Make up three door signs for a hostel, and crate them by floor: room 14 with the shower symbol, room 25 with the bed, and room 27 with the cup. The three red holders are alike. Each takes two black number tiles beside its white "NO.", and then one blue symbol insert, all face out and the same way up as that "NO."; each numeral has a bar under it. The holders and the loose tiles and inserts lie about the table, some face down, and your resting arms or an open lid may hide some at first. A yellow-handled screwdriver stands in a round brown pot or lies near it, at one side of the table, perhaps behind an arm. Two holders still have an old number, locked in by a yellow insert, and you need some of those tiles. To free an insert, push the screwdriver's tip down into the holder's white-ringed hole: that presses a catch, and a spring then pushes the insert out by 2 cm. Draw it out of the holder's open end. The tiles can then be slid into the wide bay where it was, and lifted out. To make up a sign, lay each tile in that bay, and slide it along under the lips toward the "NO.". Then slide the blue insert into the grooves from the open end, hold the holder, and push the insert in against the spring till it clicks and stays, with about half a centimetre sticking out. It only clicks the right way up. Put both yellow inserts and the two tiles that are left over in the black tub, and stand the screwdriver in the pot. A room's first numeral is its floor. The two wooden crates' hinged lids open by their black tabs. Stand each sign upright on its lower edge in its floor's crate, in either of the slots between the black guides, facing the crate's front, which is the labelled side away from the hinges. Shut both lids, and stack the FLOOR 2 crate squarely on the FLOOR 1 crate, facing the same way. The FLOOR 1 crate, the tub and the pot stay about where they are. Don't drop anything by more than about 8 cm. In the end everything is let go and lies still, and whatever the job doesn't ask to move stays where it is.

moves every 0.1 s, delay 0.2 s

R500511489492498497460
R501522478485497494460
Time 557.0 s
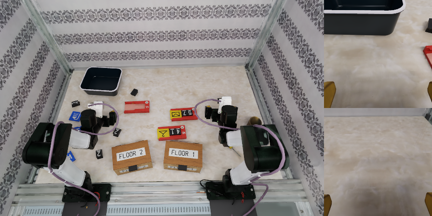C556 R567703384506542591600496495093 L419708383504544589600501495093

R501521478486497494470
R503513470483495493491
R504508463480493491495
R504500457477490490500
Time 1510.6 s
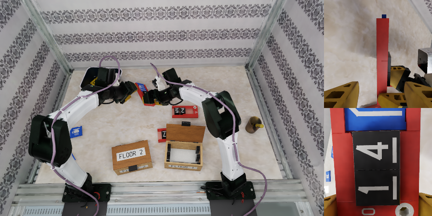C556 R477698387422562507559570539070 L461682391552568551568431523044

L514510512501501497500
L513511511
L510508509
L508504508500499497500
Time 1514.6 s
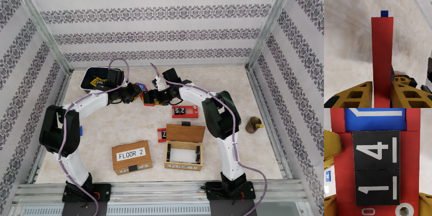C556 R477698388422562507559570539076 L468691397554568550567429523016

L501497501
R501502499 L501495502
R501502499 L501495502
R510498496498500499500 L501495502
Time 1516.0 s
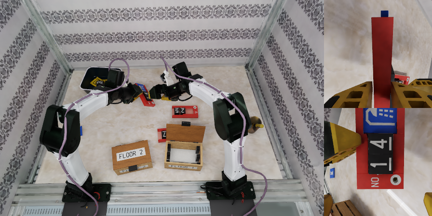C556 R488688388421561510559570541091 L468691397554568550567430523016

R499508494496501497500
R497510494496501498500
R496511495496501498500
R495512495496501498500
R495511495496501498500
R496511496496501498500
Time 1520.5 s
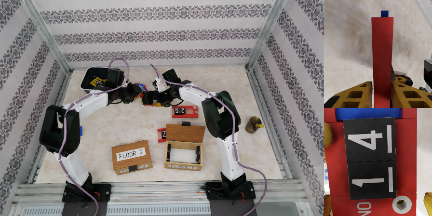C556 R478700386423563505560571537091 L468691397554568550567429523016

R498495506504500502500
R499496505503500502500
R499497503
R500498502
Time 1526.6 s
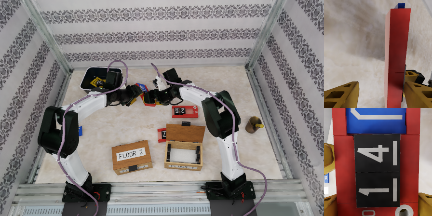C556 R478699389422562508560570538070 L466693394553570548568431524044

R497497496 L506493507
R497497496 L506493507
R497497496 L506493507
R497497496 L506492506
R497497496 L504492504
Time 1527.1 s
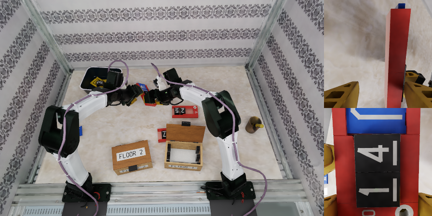C556 R478700389422563509561570538070 L467693395553569548568431525044

R501498500 L500494502
R505499505 L497496502
R506499505 L497497501
R506499505 L497497501
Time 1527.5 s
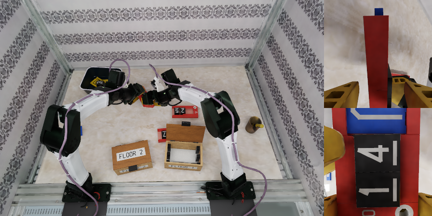C556 R476699387421561506558571540070 L469692396554568549567430524044

R504499504 L498497500
R504499503 L498498500
R504499503 L499498499
R503499503 L499498499
R503499502 L500498499
R502499501 L500498499
L500498499
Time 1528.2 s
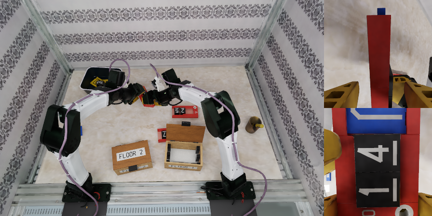C556 R476699387421561506558571539070 L469692396554568549567430524044

hold
hold
hold
hold
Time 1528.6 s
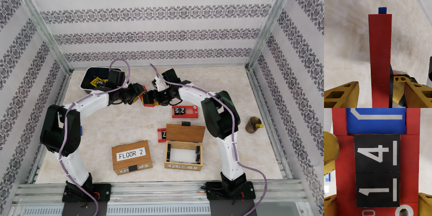C556 R477699387422562507559571539070 L469692396554568549567430524044

hold
hold
hold
hold
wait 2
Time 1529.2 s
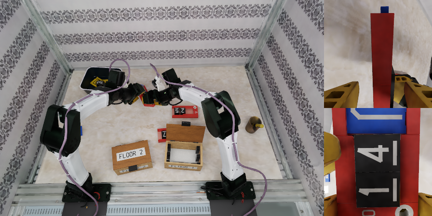C556 R477699388422562507559570540070 L469692396554568549567430524044

R500502499
R500502499
R500502499 L497500501
R500502499 L494500502499499500500
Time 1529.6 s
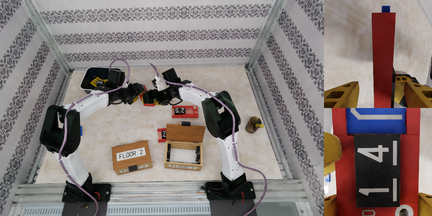C556 R477698388422562507559570540070 L469692396554568549567429524044

R500502499 L493501503
R500502499 L493501503
R500502499 L495502502
R500502499 L497502501
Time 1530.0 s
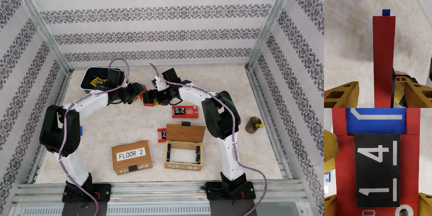C556 R477698388422562507559570540070 L468691397554568550567430525044

R500502499 L498502501
R500502499 L498502501
L498502501
R500502499 L498502501
L498502500
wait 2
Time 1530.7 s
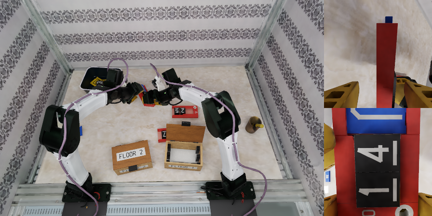C556 R477699388422562507559570540070 L467691397553568550567430525044

L501502499
L501502499
hold
L501502499
L501502499
hold
L501502499
L503501498
L506500496499502500500
L508499495
L506499496
L505498497
L505498498
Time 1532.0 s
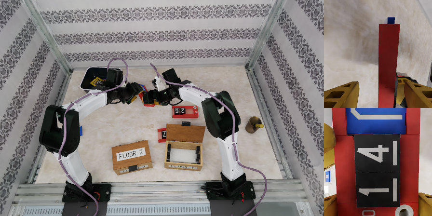C556 R477699387422562507559570540070 L467692397553569549567430526044

L505497498
L505497498
L505497498
L505497499
L505497499
L503498499
hold
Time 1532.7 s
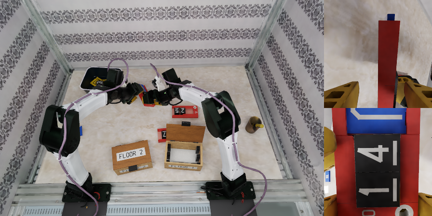C556 R477699387422562507559570540070 L468691397553569549567430525044

hold
hold
L500500500500500501464
L500500500500500501464
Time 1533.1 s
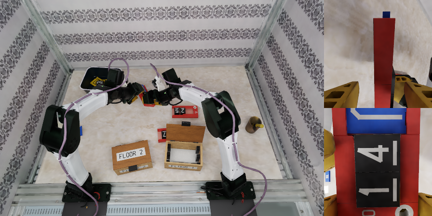C556 R477699387422562507559570540070 L468691396554569549567430525044

L500500500500500501481
L499500500500500501493
L499500500500500501493
L500500500500500501493
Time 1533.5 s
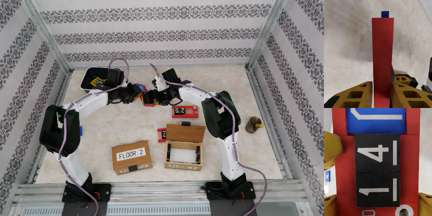C556 R477699387422562507559570540070 L468691396554569549567430525016

hold
hold
R500500501500500500522
R500501501500500500522
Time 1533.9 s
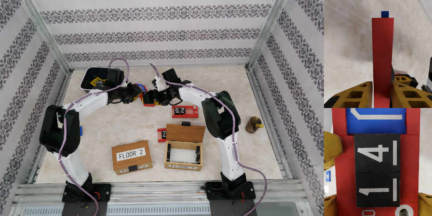C556 R477699387421562507559571539070 L468691396554569548567430525016

R500501501501500500515
L499497505
L499496506503499499490
R501502499 L499496506503499499490
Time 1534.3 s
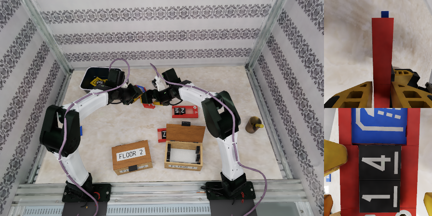C556 R477698388421561507559571540091 L468692395553571546568432526016

R510499496498499498500 L499496506503499499490
R519496493497499498500 L500496506503499499490
R529488491496499498500 L500496505503499499490
R534481489495500498500 L499497504
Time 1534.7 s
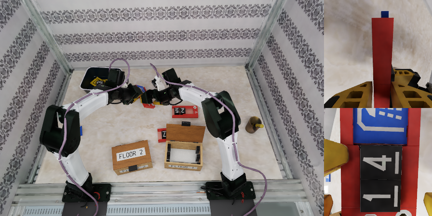C556 R477698388421561508558570541091 L468692395553571547568432526016

R530477487494499499500 L499499502
R521483485494498500500
R515488486493499500500
R512491488493500500500 L500502498
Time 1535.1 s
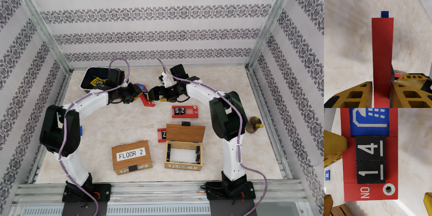C556 R487692389422562510560569540091 L468691396553569549568431524016

R511491490493501501500 L499502498
R505493491495500501500 L499502498
R499497490495499501500 L499502498
R495501489495499501500 L500502498
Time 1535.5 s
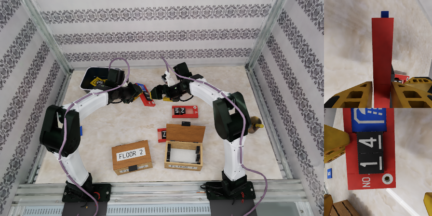C556 R489690389423563510561569539091 L468691397553569549568430524016

R494503490495499501500 L500502498
R492504490495499501500 L499502498
R490504491495499501500 L499502498
R491504491495499501500 L499502498
R493504493496499501500 L499502498
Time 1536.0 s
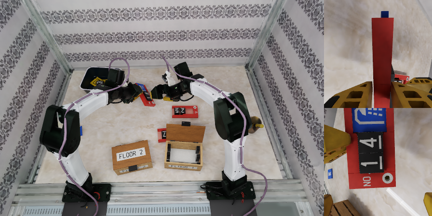C556 R489690388423563510561569538091 L468691397553569549568430524016

R495504494496499501500
R496504494496500501500
R496504494496500501500
R496504494496500501500
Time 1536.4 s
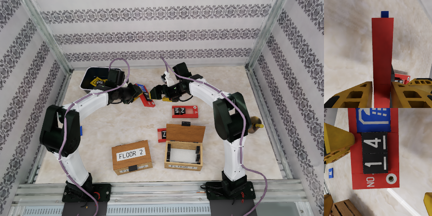C556 R488690388423563509561570539091 L468691396553569549568431524016

R496503495496499501500
R496502496497499501500
R498502497
R499503498
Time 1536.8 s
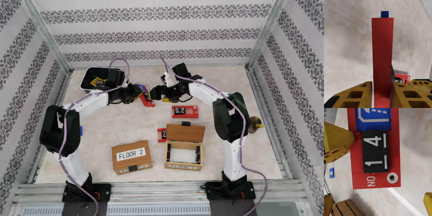C556 R487691387422562508560571537091 L468691396553569549568431524016

R500503499
R500503499
R500503500
R500503500
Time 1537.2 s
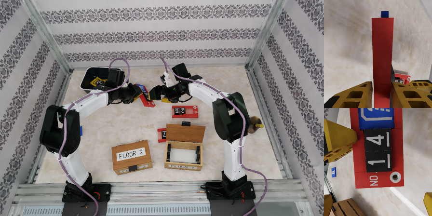C556 R487690386422562507560571537091 L468691396553569549568431524016

R500503500
R500503500
R500503500
R500503500
R500503500
R493506503502500500500
R486507507504500501500
R482510507504499502500
R482510508505500502500
R486508509505500501500
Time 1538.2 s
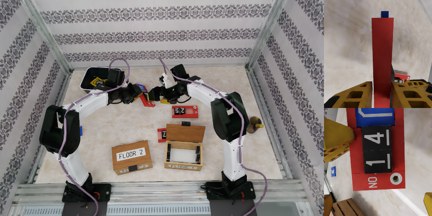C556 R485693386422562506559572537091 L468691396553569549568431524016

R489504509505501501500
R493502509505502501500
R493501509504502501500
R494502509504502500500
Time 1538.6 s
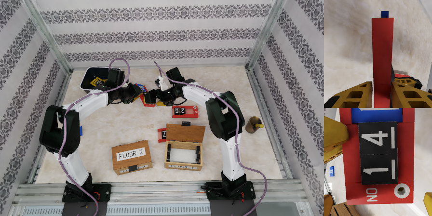C556 R480697385421561504558572538091 L468691396553569549568431524016

R494505508503502499500
R493506508503501499500
R494503509504502500500
R496498510505502500500
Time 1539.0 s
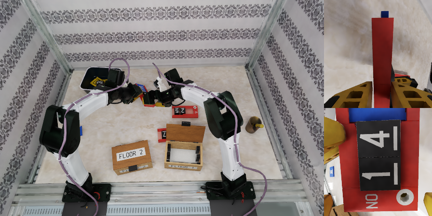C556 R479699384421561503558573537091 L468691396553569549568431524016

R497494512506502500500
R498494511506502500500
R498494511506502500500
R498494511506502500500
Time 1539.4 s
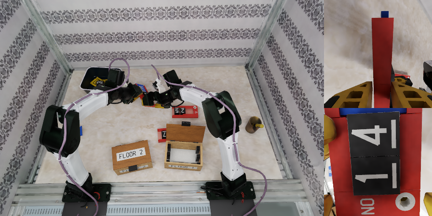C556 R478700384421561502558573537091 L468691396553569549568431524016

R498494511505502500500
R499495509504502500500
R500498505503501500500
R501501502
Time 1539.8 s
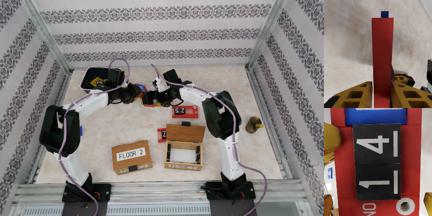C556 R477699386421561505558572539091 L468691396553569549568431524016

hold
R501502499
R501502498
R501502498
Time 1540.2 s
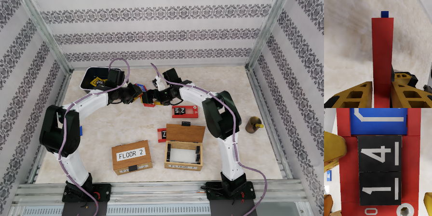C556 R477698387421561507558571540091 L468691396553569549568431524016

R501502498
R501502498
R501502498
R501502499
R501502499
R501502498499500500469
R501502498499500500469
R501502499499500500484
R500501498499500500490
R500500498499500500490
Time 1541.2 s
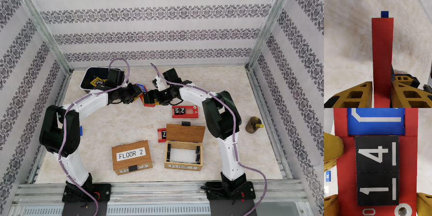C556 R477698388421561508559571540070 L468691396553569549568431524016

R500500498499500500490
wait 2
L501500501500500500522
L501500501500500500522
L500499501500500500517
R499496502
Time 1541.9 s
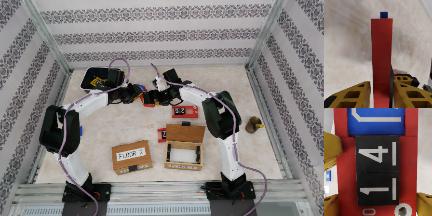C556 R478700387422562507559571539070 L468691396553569549568431525036

R498494502
R498494502
R498495502 L494497495499501500500
R498495502 L488494489497501501500
R498495502 L483485483
R498495502 L479483480497500501500
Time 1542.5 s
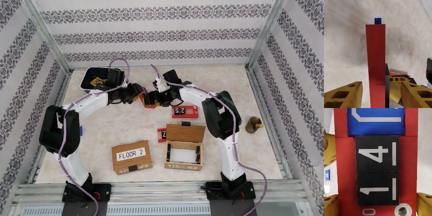C556 R478700386422562506559571538070 L468690396553569549568431524036

R499495502 L480485479497501502500
R499495502 L485495481497502502500
R499495503 L487503482497501503508
R499495502 L488508484498500503508
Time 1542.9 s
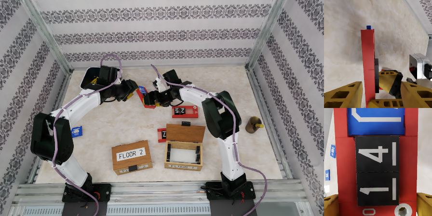C556 R478700386422562506559571538070 L462679393553566553566429523036

R499495502 L489510486498499503500
R499497501 L493513491498500503500
R500498501 L497516496497500503500
L499519499497500503500
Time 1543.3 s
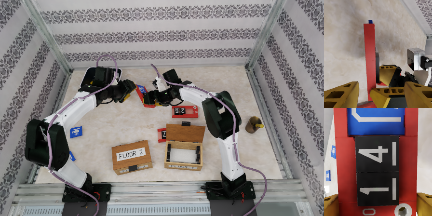C556 R478699387421562507559571539070 L461678390553566554566428523044

L501521500497501503500
L503523501496501503500
L502524501496500503500
L501524501496500503500
L501524501496500503500
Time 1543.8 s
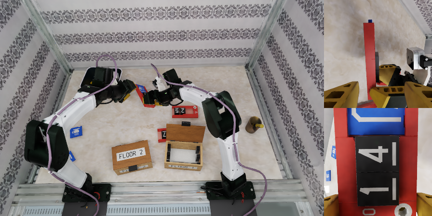C556 R477699387421561507559571539070 L461677390553565554566428523044

L501524500496500503500
L500525500495500503500
L500525500495500503500
L500523499495500503500
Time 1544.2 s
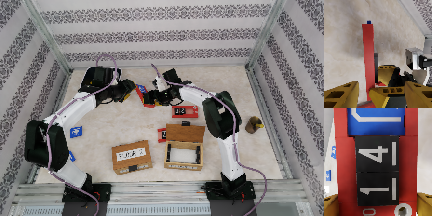C556 R477699387421561507559571539070 L461677390553565555566428522044

L500514498497500502500
L500504499
hold
hold
